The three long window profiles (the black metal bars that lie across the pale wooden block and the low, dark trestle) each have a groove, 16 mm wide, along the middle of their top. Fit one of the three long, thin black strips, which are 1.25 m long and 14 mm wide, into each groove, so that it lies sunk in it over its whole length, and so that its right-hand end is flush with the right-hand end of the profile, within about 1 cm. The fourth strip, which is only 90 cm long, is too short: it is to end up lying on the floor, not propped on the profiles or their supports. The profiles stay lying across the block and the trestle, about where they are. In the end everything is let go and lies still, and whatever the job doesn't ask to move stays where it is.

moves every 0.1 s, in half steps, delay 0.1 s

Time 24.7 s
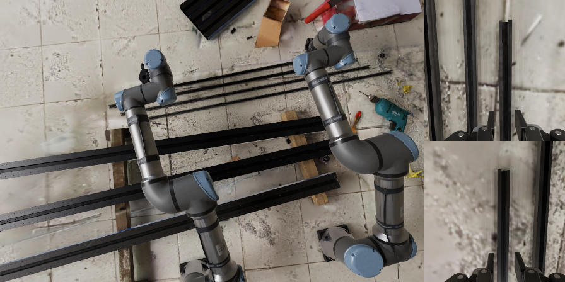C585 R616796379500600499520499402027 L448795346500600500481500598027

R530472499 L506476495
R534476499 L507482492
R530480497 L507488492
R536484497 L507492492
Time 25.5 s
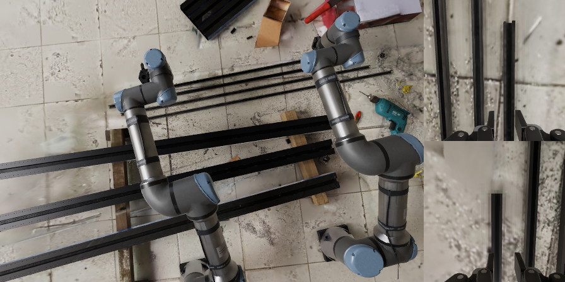C585 R623792378500600499520499402027 L449790345500600500481500598027

R550492496 L511498489
R553494497 L511500489
R553494497 L511500489
R553494497 L511500489
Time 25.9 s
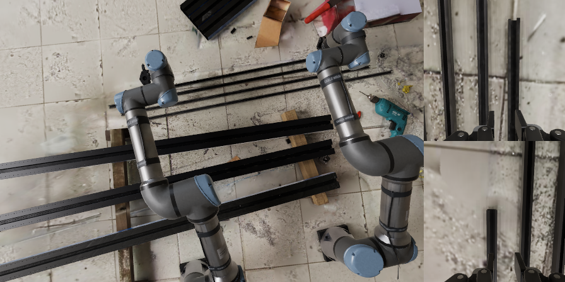C585 R630792378500600499520499402027 L450790343500600500481500598027

R553494497 L511502489
R553494497 L511502489
R552494495 L511502489
R552494495 L511502489
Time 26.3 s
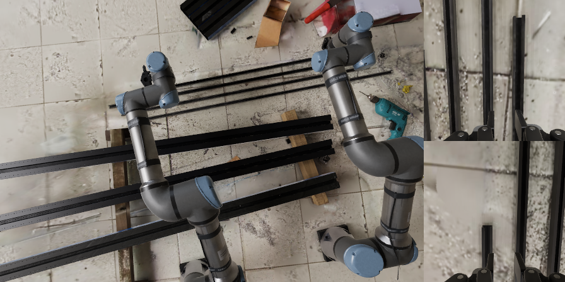C585 R635792377500600499520499402027 L451790342500600500481500598027

R552496495 L511500489
R552496495 L510500490
R550496496 L510500490
R546494497 L510502490
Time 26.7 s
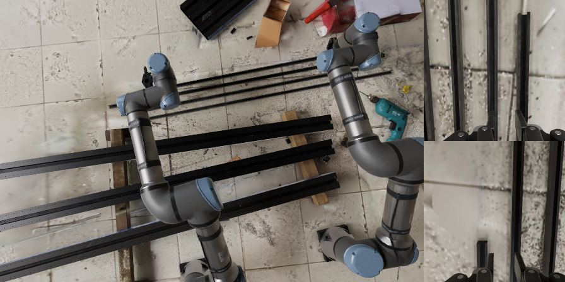C585 R641792376500600499520499402027 L453790340500600500481500598027

R543494497 L509502493
R539494498 L509502493
R536494497 L508502494
R532496498 L508502494498502501500
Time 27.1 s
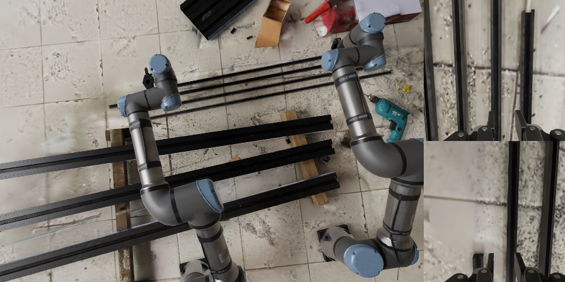C585 R646792376500600499520499402027 L454790339500600500481500598027

R529496498 L506502495
R527496499 L506502495
R524496499 L506502495
R522494498 L505502496
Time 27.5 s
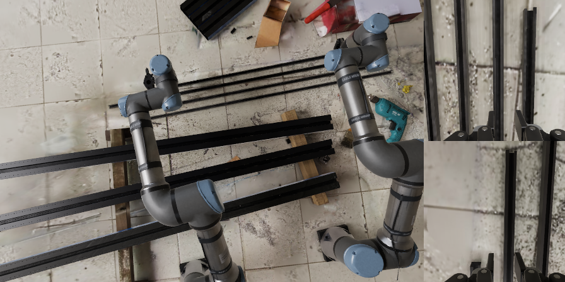C585 R649792376500600499520499402027 L454790339500600500481500598027

R520494500 L505502496
R517494499 L503502498
R517496499 L503502498
R517496499 L503502498
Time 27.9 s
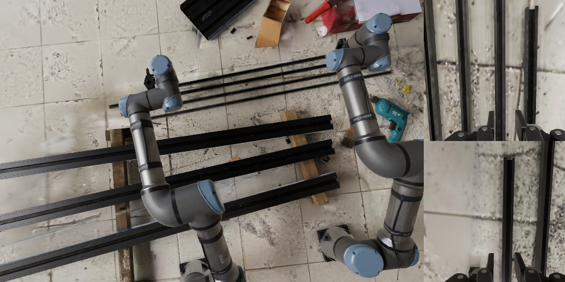C585 R651792376500600499520499402027 L455790338500600500482500598027

R514496499 L503500498
R514496499 L503500498
R513496500
R513496500 L502500499
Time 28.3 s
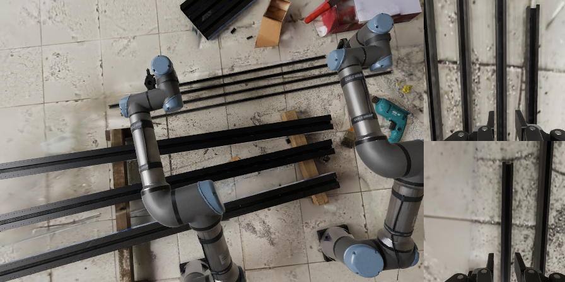C585 R652792375500600499520499402027 L455790338500600500482500598027

R513496500 L500500497
R513496500 L500500497
R513496500 L500500497
R512496499 L502500499
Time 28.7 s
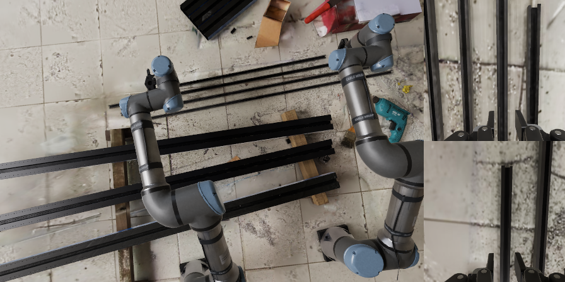C585 R653792375500600499520499402027 L455790338500600500482500598027

R512496499 L502502499
R512496499
R512494499 L502502499
R510494500
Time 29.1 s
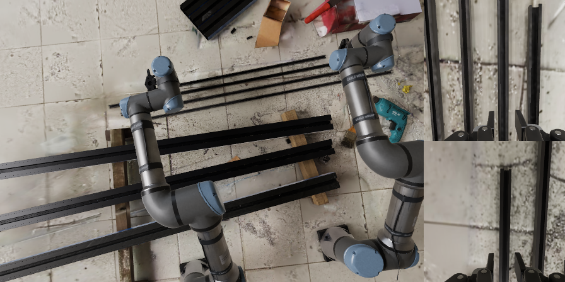C585 R654792375500600499520499402027 L455790337500600500482500598027

R508496501
R507496499
R506496501
R506496501
R503496500
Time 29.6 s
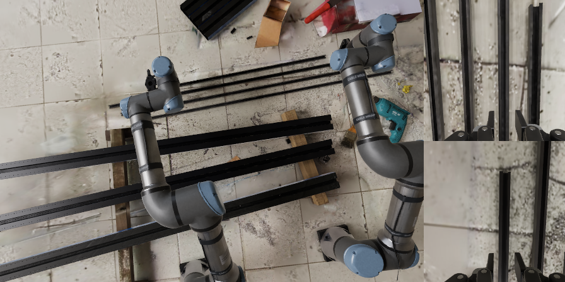C585 R655792375500600499520499402027 L456791337500600500482500598027

R503496500
hold
hold
hold
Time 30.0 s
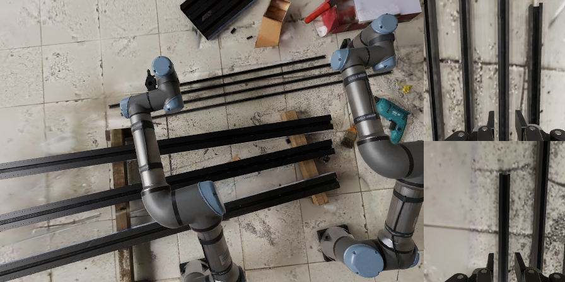C585 R656791375500600500519500402027 L456791337500600500482500598027

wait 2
R497506500 L499504498
R497510500 L497508500
R496516498 L494512499
R494518499 L494516499
R494520499 L494518499
R494516499 L494518499
R494518499 L496520498
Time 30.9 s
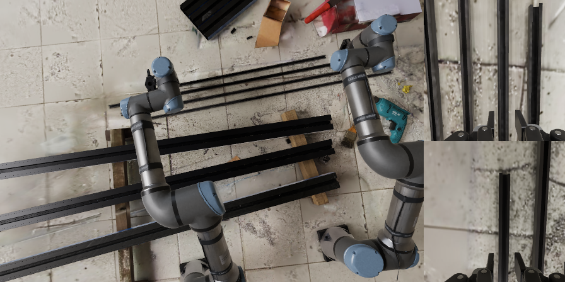C585 R655792375500600500519500402027 L455791337500600500482500598027

R496518498 L496520498
R496518498 L498518497
R496518498 L499518498
R496518498 L499518498
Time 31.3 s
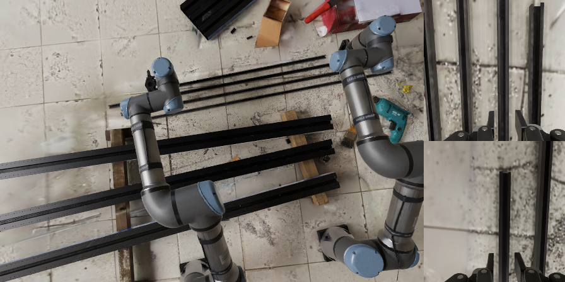C585 R655794375500600500519500402027 L455793337500600500482500598027

R496516498 L499518498
R496516498 L499518498
R497516500 L499516498
R497516500 L499516498
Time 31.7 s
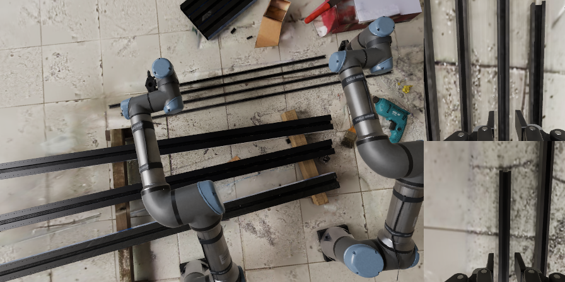C585 R655795375500600500519500402027 L455794337500600500482500598027

R497516500 L499516498
R497516500 L499516498
R497516500 L499516498
R496516498 L498516497
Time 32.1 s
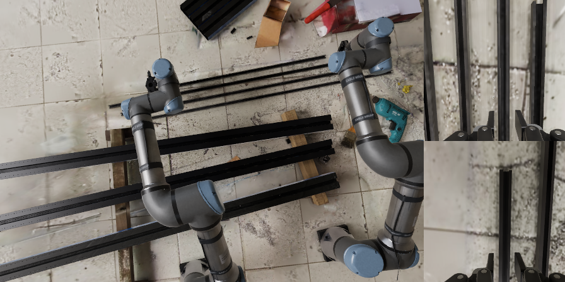C585 R655796375500600500519500402027 L455795337500600500482500598027

R496516498 L498516497
R496514498 L498516497
R496512498 L499514498
R497510500 L499512498
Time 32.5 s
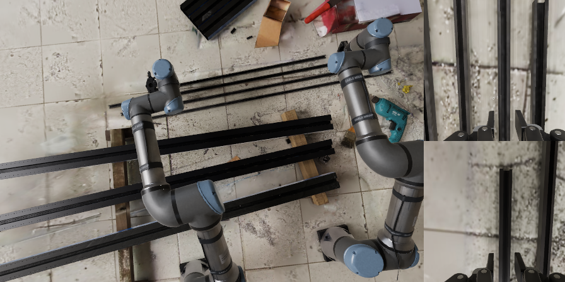C585 R655797375500600500519500402027 L455796337500600500482500598027

R497508500500502500474 L499510498499500498473
R497506500500502500474 L499508498499500498473
R497504500500502500474 L499508498499500498473
L499506498
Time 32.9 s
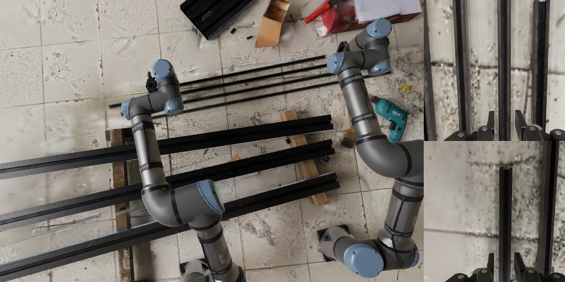C585 R655798375500600500519500402014 L455797337500600500482500598019

R500502500500500500487 L498504501500500500481
R502502499500500500487 L500502500500500500486
R502502499500500500487 L500502500500500500486
L499502498500500500486
hold
